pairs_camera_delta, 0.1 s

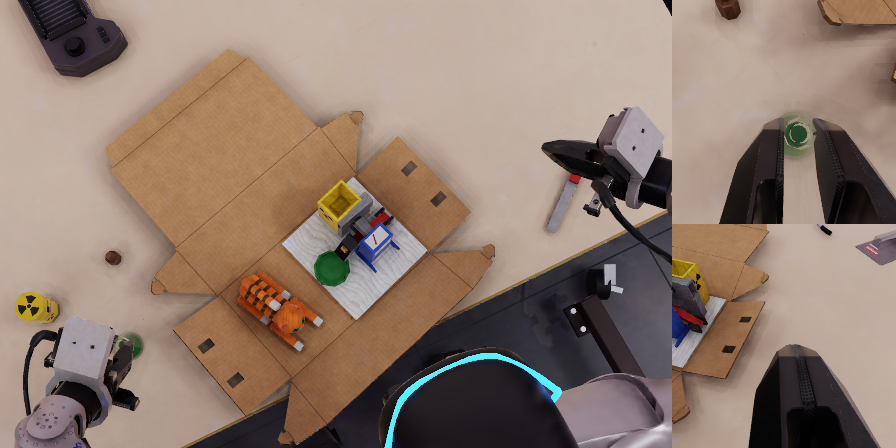R 236 -81 803, -79 -34 52, 49 -85 20, 0. L -254 142 867, 17 -42 89, 97 25 -7, 17. Camera 918, 0 -22 -98

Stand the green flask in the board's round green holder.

R: position x=+0 y=+0 z=+0 rotation rx=+0.0 ry=-0.1 rz=+0.0 grip=+1 | L: position x=+4 y=-17 z=-44 rotation rx=+0.5 ry=+0.4 rz=+0.9 grip=-17
